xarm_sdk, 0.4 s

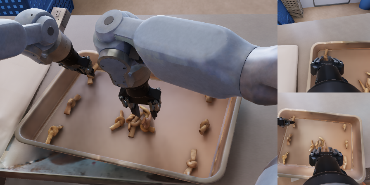R 589 -83 59, 26 -4 -97, -15 -99 0, 37. L 784 109 27, 48 -14 -86, -28 -96 0, 22. Camera 0 -198 705, 71 15 -69, 11 -99 -11
right.set_servo_cartesian([589.0, -83.3, 59.0, -179.9, -15.1, -8.9])
right.set_gripper_position(306)
left.set_servo_cartesian([784.4, 109.5, 27.2, 179.8, -30.2, -16.2])
left.set_gripper_position(180)

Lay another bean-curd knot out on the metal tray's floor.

right.set_servo_cartesian([589.3, -83.4, 53.2, -179.9, -15.2, -8.9])
right.set_gripper_position(317)
left.set_servo_cartesian([785.5, 110.2, 27.9, 179.8, -30.3, -16.1])
left.set_gripper_position(284)
